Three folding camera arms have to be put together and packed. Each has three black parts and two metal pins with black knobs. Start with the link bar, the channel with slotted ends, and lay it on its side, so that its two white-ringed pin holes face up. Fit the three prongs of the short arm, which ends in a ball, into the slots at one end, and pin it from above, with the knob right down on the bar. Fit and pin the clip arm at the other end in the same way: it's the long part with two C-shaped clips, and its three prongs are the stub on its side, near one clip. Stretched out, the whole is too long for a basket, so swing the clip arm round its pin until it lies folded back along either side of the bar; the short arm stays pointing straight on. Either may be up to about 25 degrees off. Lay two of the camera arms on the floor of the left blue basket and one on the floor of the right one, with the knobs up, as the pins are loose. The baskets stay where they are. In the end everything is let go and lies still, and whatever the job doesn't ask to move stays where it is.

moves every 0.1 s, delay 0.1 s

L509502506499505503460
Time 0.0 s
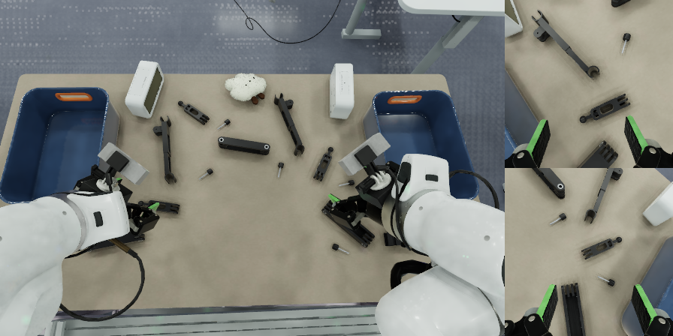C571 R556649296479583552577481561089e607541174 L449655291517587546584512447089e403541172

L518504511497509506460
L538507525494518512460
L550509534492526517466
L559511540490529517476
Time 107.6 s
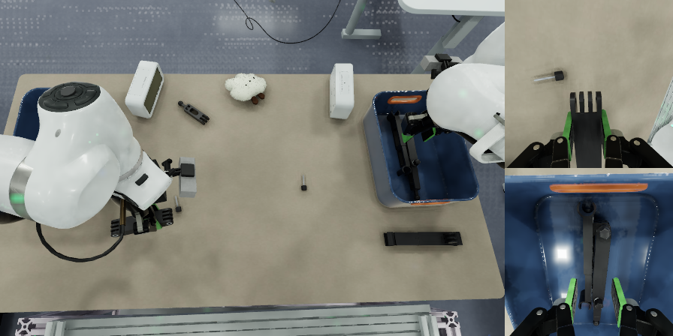C571 R605658329499600500600501505045e599552218 L459663280508595471521470407033e413547200

R457466478507483500500 L558474524477498496490
R467491483505489500500 L536485517485499498490
R467499483507487500500 L532486516486499498490
R485503492504490499500 L521487507491499498490
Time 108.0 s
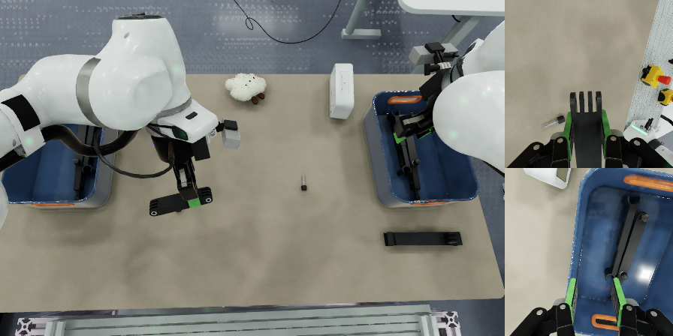C571 R591645322497600507597501524045e602545204 L478656288514583447521445419033e421562224

R460501481508487500500 L531485514488499498490
R479499489505491499500 L523491511491499499490
R464500481507486499500 L521490510491500499490
R455500478509480497500 L516492508493500499490
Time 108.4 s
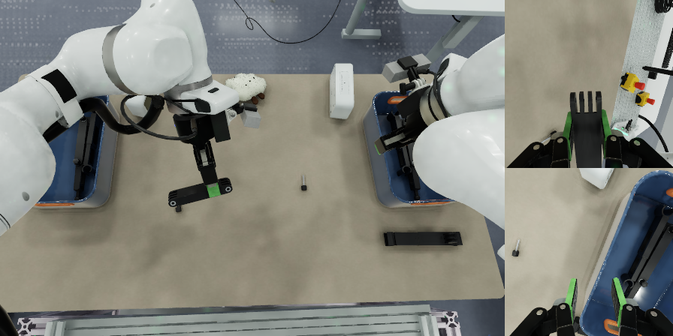C571 R579645316495599514591498541045e604543196 L488651293517574435520433428033e425574236

R436499470513477498500 L510492504496500499490
R439500469513478497500 L504497503
R445500473512479496500
R442499473512478495500
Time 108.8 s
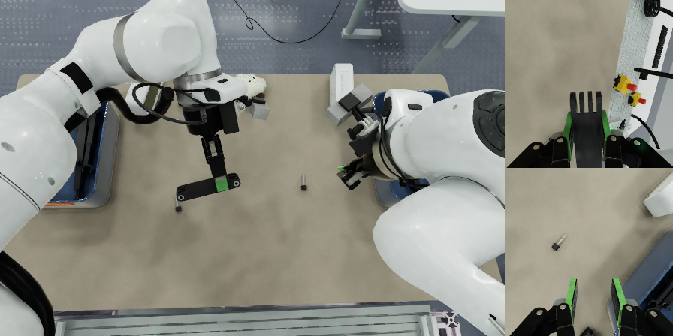C571 R555644304492596528572486567045e606541187 L492649294518571432519429432033e427582240

R440498472513478494500
R442498472513479493500
R441499473513480492500
R441498473513480492500
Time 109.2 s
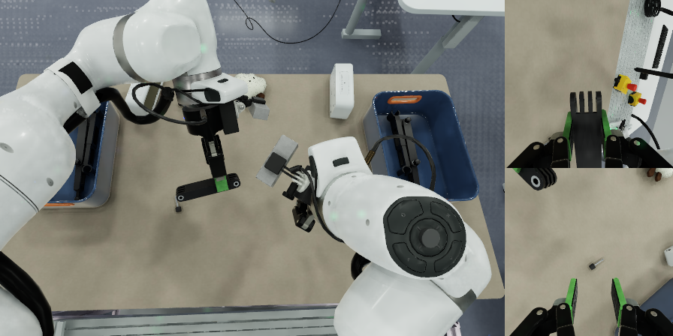C571 R530643291488590542545467583045e605541182 L492649294518571432519430432033e427581240

R440498474514480491500
R440498475514481490500
R437499487515480489500
R435499496515480488500
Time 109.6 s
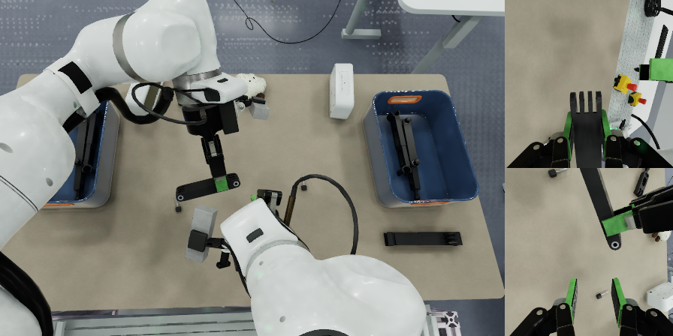C571 R505642279485582555512446583045e598542183 L492649294518571432519430431033e427581240

R439502516515482488500
R444504526514484488500
R466509526508491494500
R485512517502497498500
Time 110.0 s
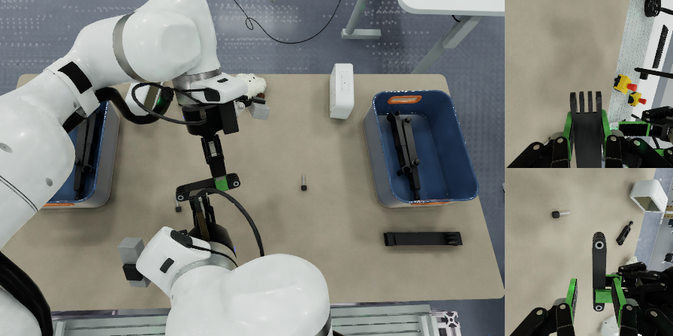C571 R481643285482572567482431570045e586545195 L492649294518571432519430431033e427581240

R499506506
R498501501
R498501499
R498501499
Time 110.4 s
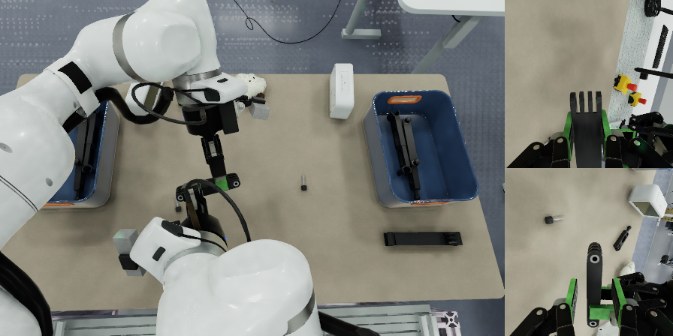C571 R480645288482572567481431569045e583547199 L492649294518571432519430431033e427581240

R498501499
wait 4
R498505505501501501500
R497511511501502502500
R497513513
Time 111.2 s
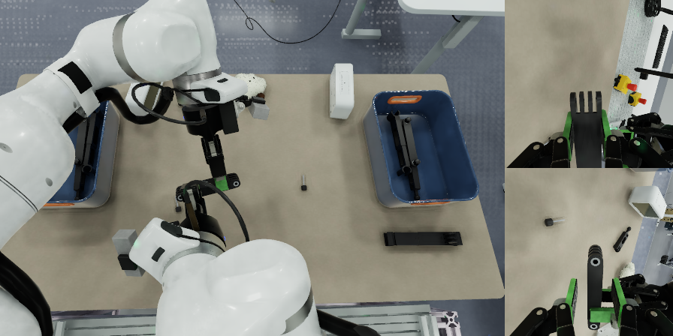C571 R479646289482571568482430569045e582548200 L492649294518571432519430431033e427581240

R497511512
R498504506501500500460
R499502503500500500460
R500500501500500500460
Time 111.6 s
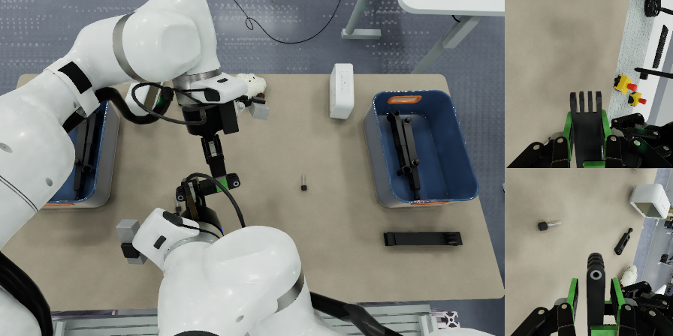C571 R478650292482571568483430569038e579550204 L492649294518571432519430431033e427581240

R501499500500500500467
R501500500500500500477
R501500500500500500480
R501500500500500500480 L499500501500500500517
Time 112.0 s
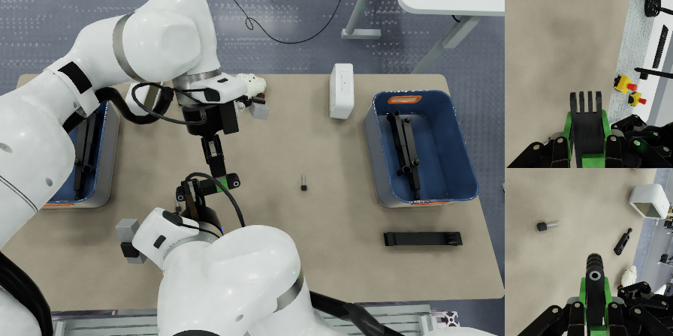C571 R478650293482571568483429569020e579550204 L492649294518571432519430431033e427581240

R501500500500500500480 L499499501500500500517
L497490512500498501517
L494482523500497503511
L490489530503485514500
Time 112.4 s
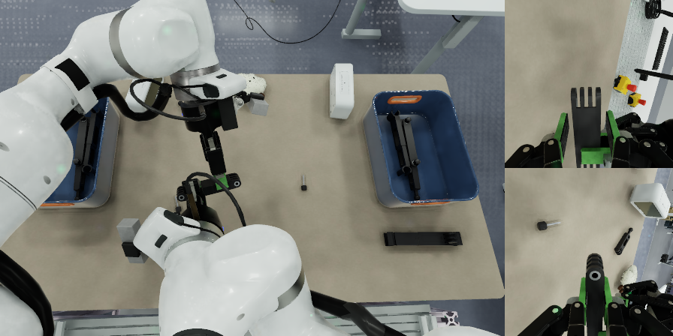C571 R478650293482571568483430569020e579550204 L491647297518572433521430432049e427582240

L489505530506473524500
R508507500491504501490 L492512523508469525500
R514514499482508503490 L490511518508468524500
R522520500473511503490 L489514517507466522495
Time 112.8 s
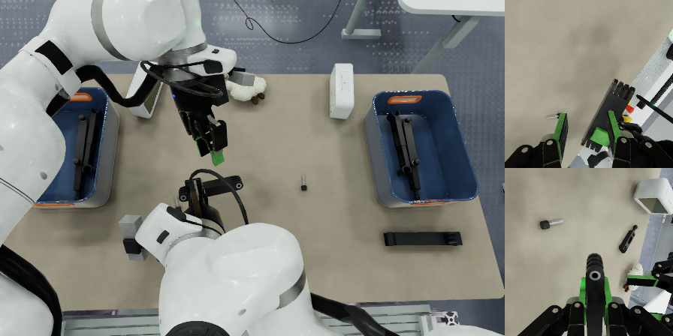C571 R480652293484576563487435575020e580550204 L486648309517582446566450445050e427583240

R524524500470514502490 L489516517507465521495
R525527498467516500490 L489515519508465519500
R522524499468516499490 L489515521509464518500
R521528499470517497490 L488515523509463516500
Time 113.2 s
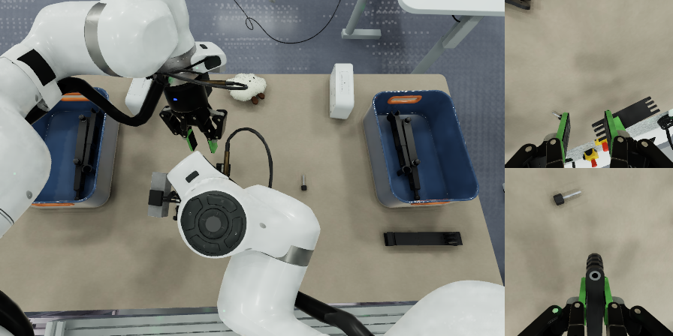C571 R491662293493596529508472596020e581553211 L481653317515592463597479486045e427573234

R521532500471517496490 L488517525508463515500
R510528501483509498490 L490519531509462514500
R500520502495501500490 L493520536510462514500
R496508497501499501515 L497523545510463511500
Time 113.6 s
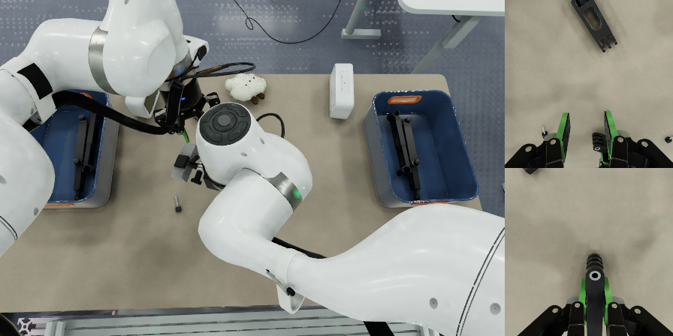C571 R499674294501600498525502597020e579560223 L475660329509598482591499541045e429571231

R499503497500500500515 L500526552511464510500
R502498502500501500515 L500520542509473506500
R500497500500500500507 L501512525506483504500
R498488499 L500501509502492501500
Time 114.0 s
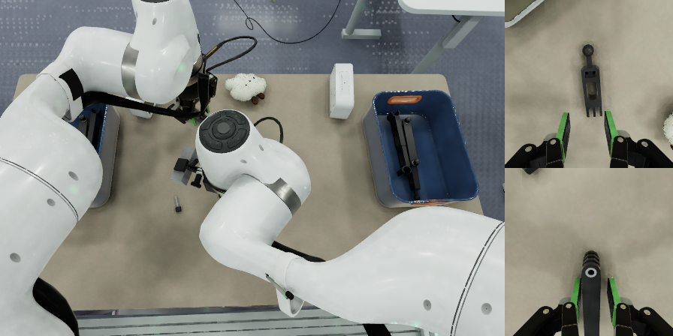C571 R498676293501600499525501597035e578560223 L474670346501600497563501577045e435579235

R499480499 L500499504
R500479499
R500483498
R500494499
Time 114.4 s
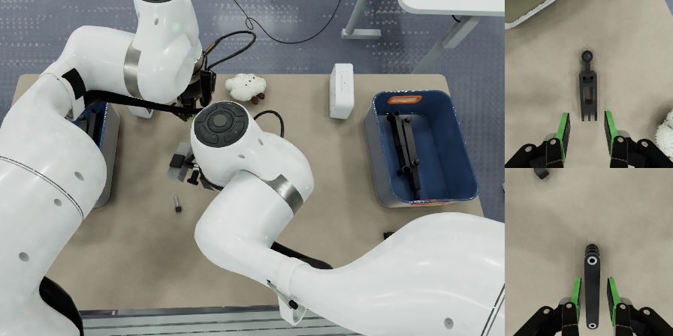C571 R498668293501600500525500597034e579558221 L474670348501600499560501580045e435580236

hold
hold
hold
hold
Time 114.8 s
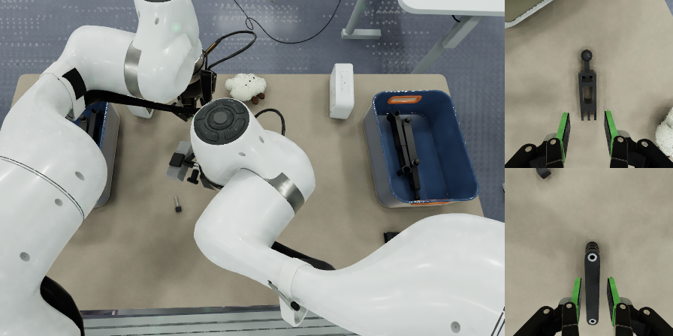C571 R498667293501600499525500597034e580558220 L474670348501600499560501580045e435581236

hold
hold
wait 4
R505493498500505502500 L499509501
R511486496501510505500 L499519503500502501500
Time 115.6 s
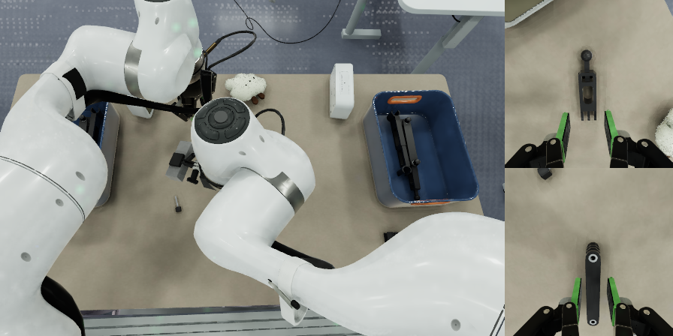C571 R498667293500600499526501597034e581557219 L474670348501600498560501580045e436581236

R521473492506517510500 L499521503
R526467487510523514500 L500515502
R525471488501515520500 L500504500501500499460
R519479492491505526500 L501501500500500499460
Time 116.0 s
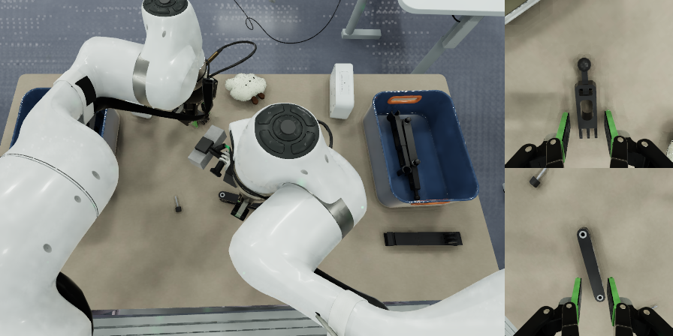C571 R506656290484599507549502587034e589548208 L474677349500600498561501579044e436584237

R513486502483499528500 L501500500500500499460
R511488501482496526500 L500500500500500500467
R506487497482495525500 L498487495501504500477
R508488502483495525500 L497474490502509499478
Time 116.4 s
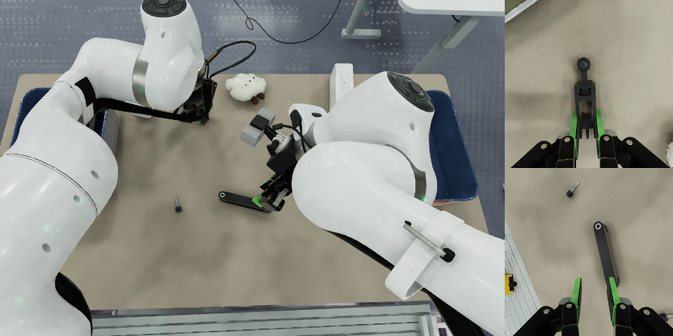C571 R512649289450585484541539582034e595546205 L474677348500600499562501578021e436582236

R511489500482496525500 L492468475506521498478
R505493500489499515500 L491482476506519498478
R505491499490500514500 L489489465509525497490
R494496493493500509500 L487484461513536498490
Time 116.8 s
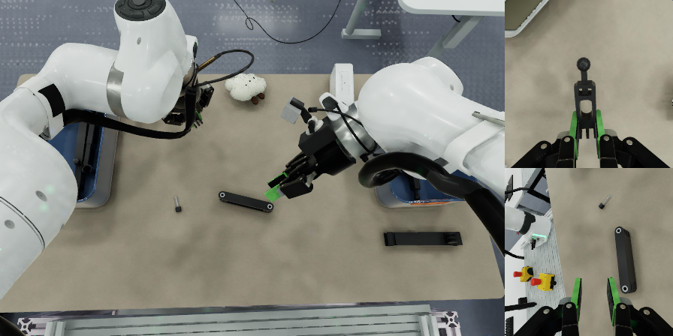C571 R515645290429561466523566571034e599549214 L472666340503600505581494559021e431567225

R494503495495500507500 L484476449516541498490
R495508498 L480476445517541502490
R495501497 L482480449518539504490
R501500500 L485480448518539508490
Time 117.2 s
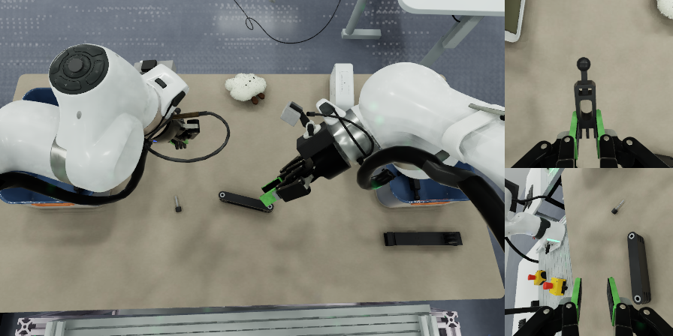C571 R513646288424553462517572567034e600551217 L466657321511597523599489500021e419549204

R502501500 L486479446518539510490
L501484454519537514490
L515490462520536515490
L533498473520535518490
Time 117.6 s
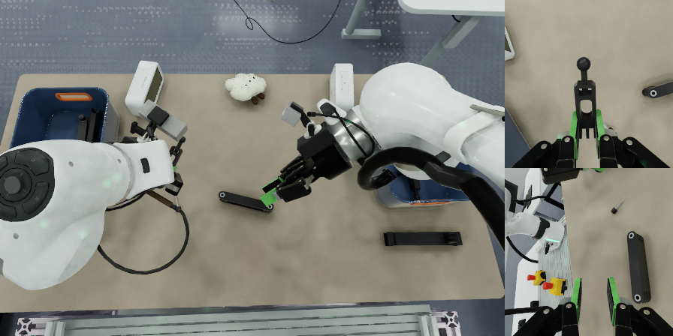C571 R513646288424554462517572567034e600550217 L465649301513590541583513445021e407542184

L539500480519534519490
L545501485519533520490
L547501487518534521490
L546500489518533522490
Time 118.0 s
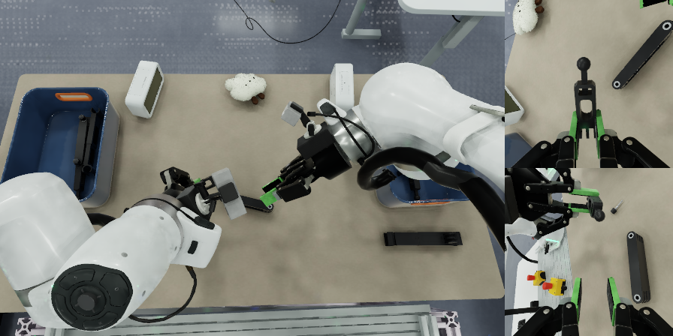C571 R513646288424554462518572567034e600550217 L482649293514581557536550421021e409542181

L546500490518532523490
L535499492515523518490
L525500494510515512490
L509500498505507505490
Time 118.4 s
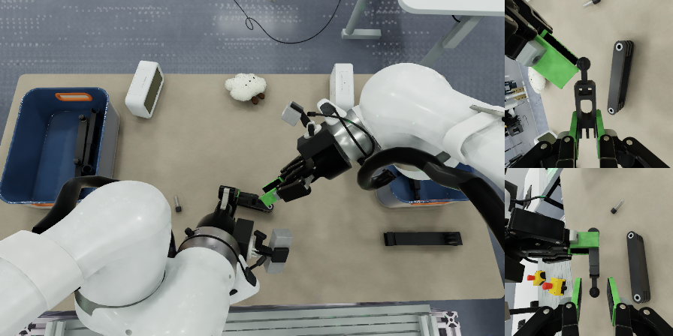C571 R513646288425554462518572567034e600550217 L499649289516572568486570430021e414543185

L503500499
hold
hold
hold
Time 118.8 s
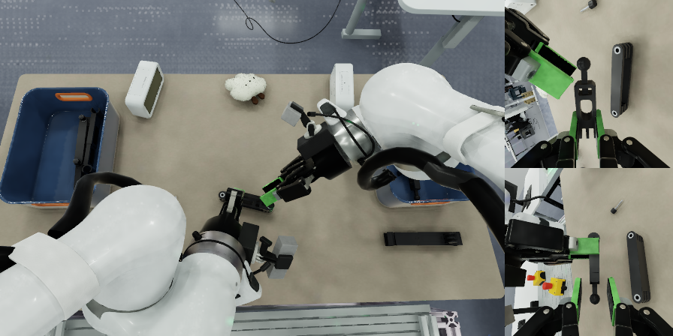C571 R513646288425554462518572567034e600550217 L501649289517570569482571432021e415543186

R494504498
R488508496501499501500
R485510495
R487509496
R494505498500499500466
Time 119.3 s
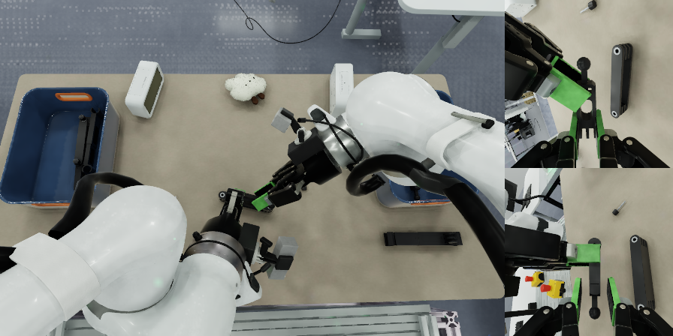C571 R509649286425554462517571568034e598551217 L501649289517570569482571432021e415543186

R497502499500499500466
R500501501500500500468
R500501501500500500478
R500501501500500500486
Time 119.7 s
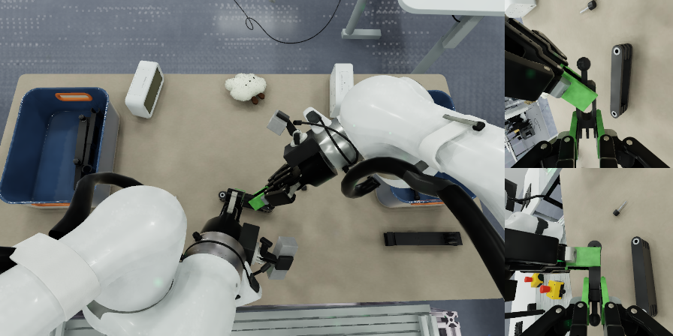C571 R508649285425554462516571568014e598551218 L501649289517570569482571432021e415543186

R500501501500500500486
R500501501500500500486 L500499500500500500518
L500499500500500500518
L496490490499499499518
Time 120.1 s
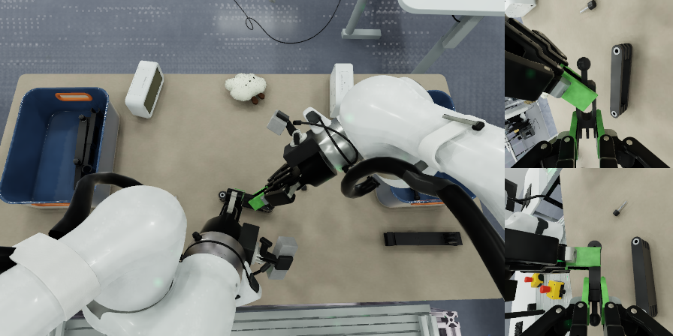C571 R508650285425554462517571568014e598551218 L501649289517570569482571432025e414543185

L492482481499497498511
R508495500508499494490 L482491483497484490500
R517491500515499488490 L475507491495472483500
R523487498522498480490 L475522499494468480500
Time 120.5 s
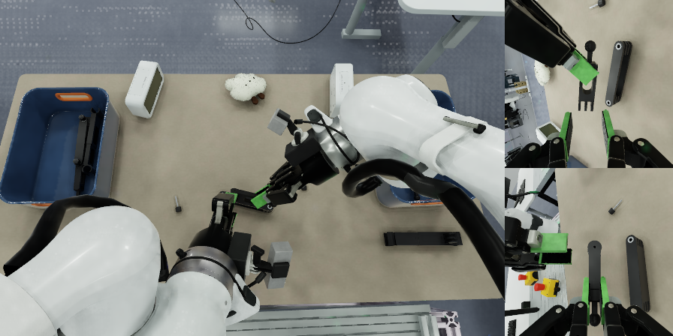C571 R510649287428560466519565573014e598550215 L496645283514570570502570429039e411541177

R525491496524497477490 L478520502496468479500
R527498497527497477490 L478518503498468479500
R530500495528496479490 L478519502499468479500
R537503488532495485490 L477520503500468479500
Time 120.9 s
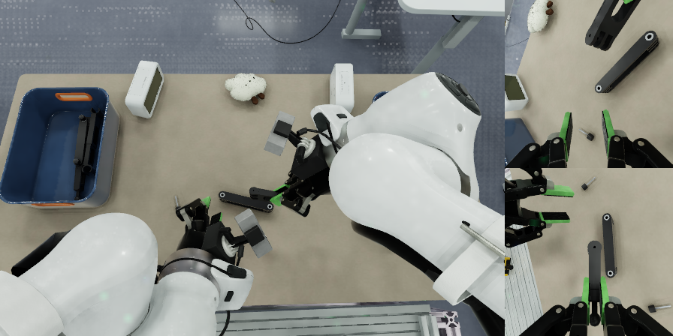C571 R521645287451587491528525593014e598543193 L485653283502571570556557440039e411541178

R540504483534494491490 L477520503501469479500
R538526485522497505490 L478520503502469479500
R519526492507499509490 L488511502502483488500
R512531504500498514490 L488511501502483488500
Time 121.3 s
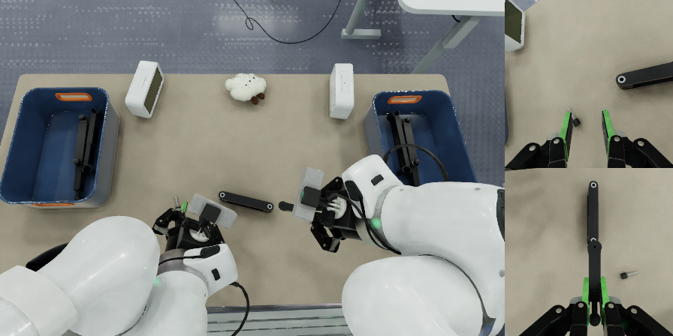C571 R535651281456587522524488596014e601541171 L476660284493571571590536474039e412542180

R507519504501499511490 L492507501501486490500
R505538499497500513490 L484514502503482489500
R499552503492501513490 L483516503505473481500
R495545508494500509490 L481518502506474483500
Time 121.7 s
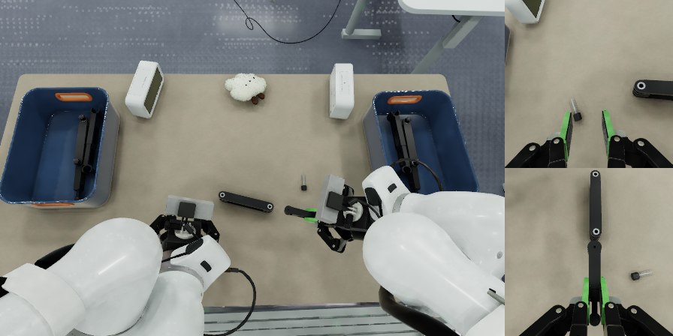C571 R538664281442580517524497597014e601541182 L470664285486569571598518502039e413542181

R496526508499500503490 L486515501505480486500
R492500500 L494505502503490493500
R497499497 L498503501
R503501500
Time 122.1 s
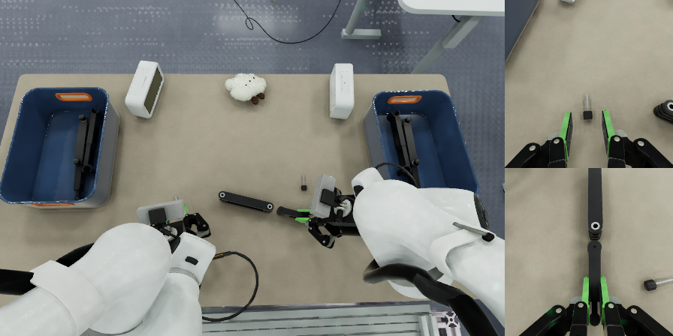C571 R536674283438577515524501597014e598543195 L465669285481568571597501525039e414542184

hold
hold
hold
L499507506500499500500
L497514511500498500500
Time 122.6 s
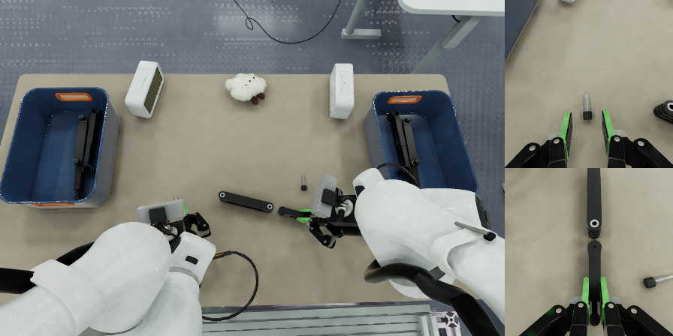C571 R537674283438577515525501597014e598543195 L465669285481568571597501525039e415543185

L497516510
L500514505
L501505501501500500460
L500502501501500500460
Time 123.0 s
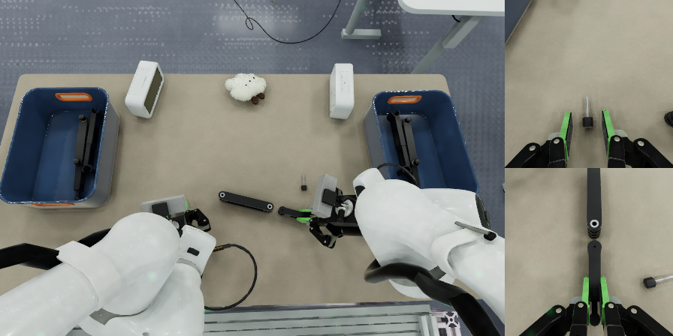C571 R536674283438577515525501597014e598543195 L464675288480568570596501527038e417544191

L500500501500500500462
L500500500500500500473
L504488500497500499483
L508475500494499497487
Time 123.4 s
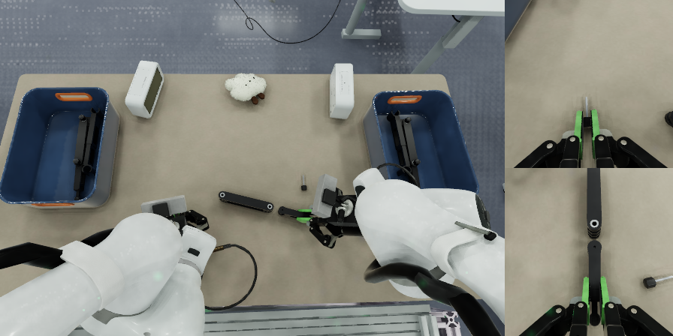C571 R536674283438577515525501597014e598543195 L465675288480569570596501527012e416544191

L517471501486498494487
L516482499485499495487
L520490500482499494490
L518491499486499494490
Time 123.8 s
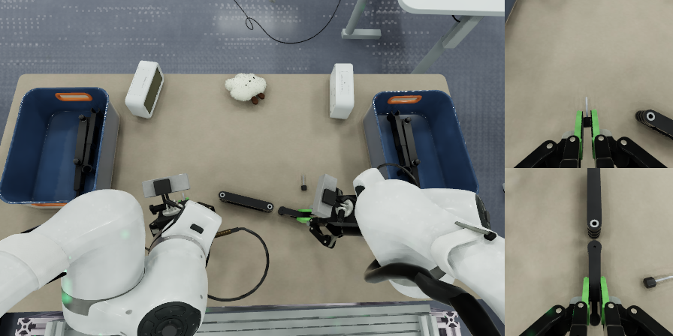C571 R537674283438577515525501597014e598543195 L471666288485581557596498529012e414543186

L523487499482499493490
L518491498485499495490
L526488498479499493490
L520491499485499495490
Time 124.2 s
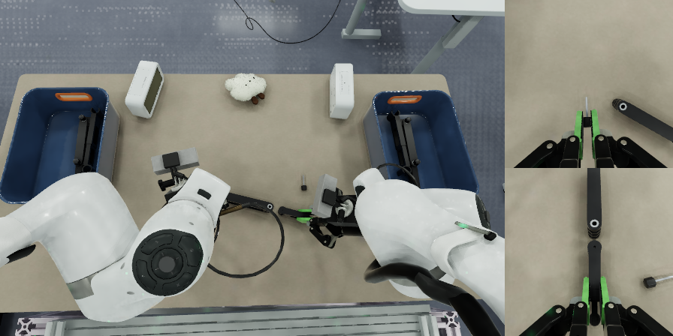C571 R537674283438577515525501597014e598543195 L479661288492593537595495531012e415543188

L528489499478499492490
L534489498473498490490
L544488500466499488490
L542491503467498490490
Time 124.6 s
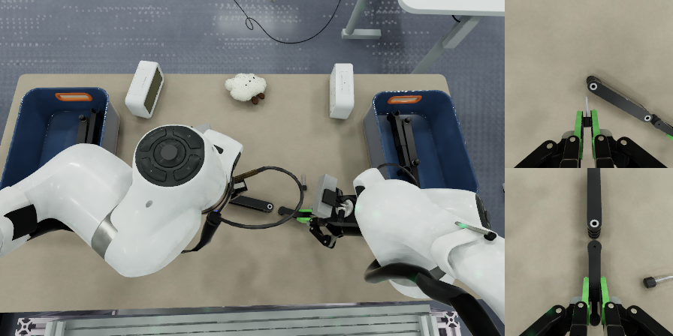C571 R537674283438577515525501597014e598543195 L492657288505600504593493536012e419547198

L542496500467498490490
L543497500468498490490
L542498501468498490490
L542500501468498491490
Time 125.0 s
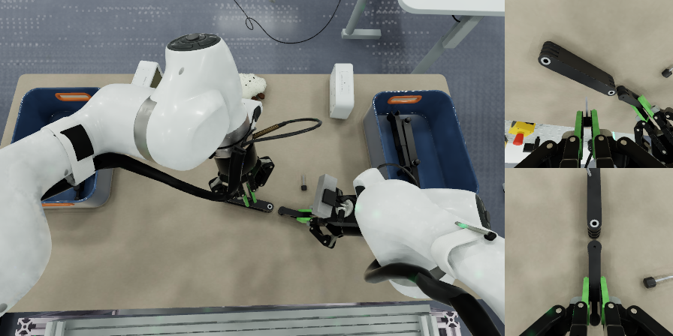C571 R537674283438577515525501597014e598543195 L509656288522589459591497542012e427561220

L527507502479499494490
L513511502491500498490
L503503498
L501497497
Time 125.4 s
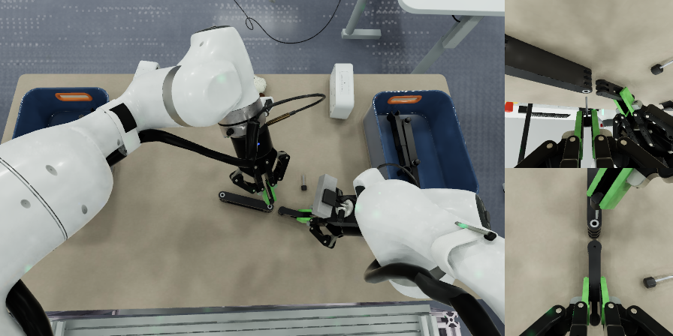C571 R537674283438577515525501597014e598543195 L518660289529574439590501544012e431578236

hold
hold
hold
hold
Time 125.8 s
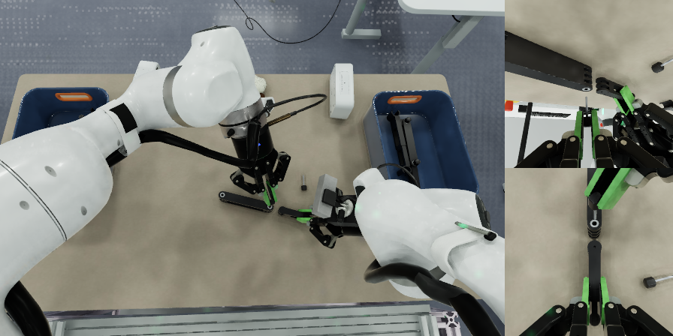C571 R537674283438577515525501597014e598543195 L518659289529574439590501544012e431578236

hold
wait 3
R497502501501500501490 L499499501
R494503501501500502490 L498498501
R494503502 L498498501
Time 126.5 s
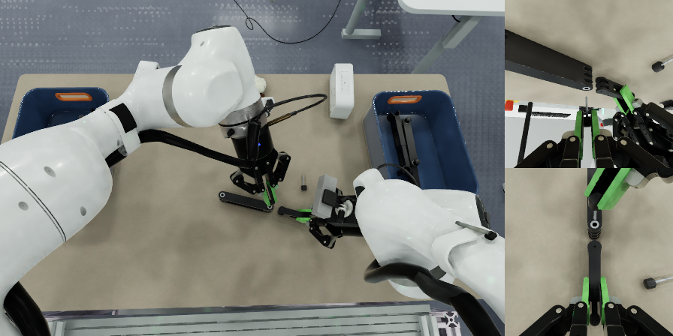C571 R536674283437576515525501597014e598543195 L518659289529574439590501544012e431577235

R495502503
R495501503
R495502502
R496502502
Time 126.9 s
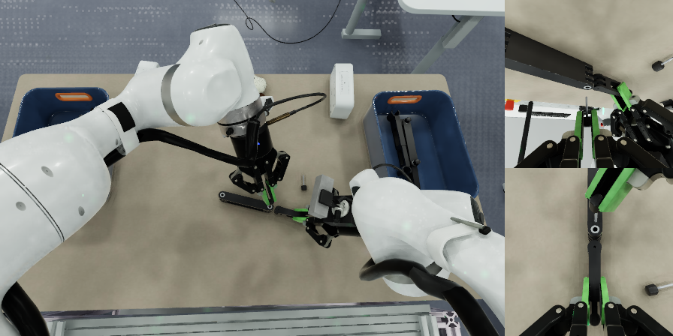C571 R534675284437576516524501597014e597544197 L518659289529574439590501544012e431577235

R497501502
R497501501
R496502501
R495502502
